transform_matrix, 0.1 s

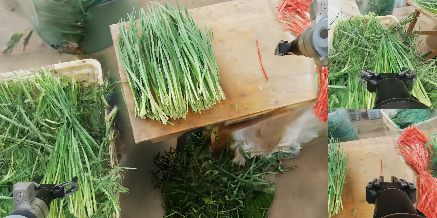R 731 -180 94, 47 7 -88, 16 -99 1, 27. L 326 446 -86, 62 8 -78, 13 -99 0, 103. Camera 171 106 820, 42 5 -91, 12 -99 0
right matrix: 0.867 0.157 0.474 0.731 0.142 -0.988 0.067 -0.180 0.478 0.009 -0.878 0.094; gripper: 0.027
left matrix: 0.775 0.129 0.618 0.326 0.103 -0.992 0.079 0.446 0.623 0.003 -0.782 -0.086; gripper: 0.103

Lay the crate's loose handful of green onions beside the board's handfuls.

right matrix: 0.838 0.104 0.536 0.683 0.091 -0.995 0.050 -0.199 0.538 0.007 -0.843 0.123; gripper: 0.028
left matrix: 0.779 0.128 0.614 0.331 0.099 -0.992 0.082 0.450 0.619 -0.004 -0.785 -0.104; gripper: 0.104
